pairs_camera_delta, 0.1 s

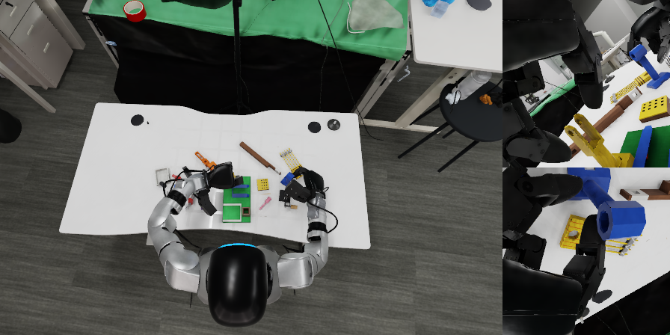R 167 55 1100, -56 9 82, 11 -98 18, 26, tips 4 70 133, 2 103 128, -42 45 65. L -80 37 1046, 17 -23 96, -99 -6 16, 43, tips 12 -58 128, 11 -110 133, -36 -43 60. Camera 1091, 0 -36 -93

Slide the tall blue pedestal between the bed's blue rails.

R: position x=-3 y=-3 z=-2 rotation rx=+0.7 ry=-0.3 rz=-0.4 grip=-3 thumb thumb_x=+0 thumb_y=+0 thumb_z=+0 index index_x=+0 index_y=+0 index_z=+0 | L: position x=+0 y=+0 z=+0 grip=+7 index index_x=+0 index_y=+1 index_z=+0
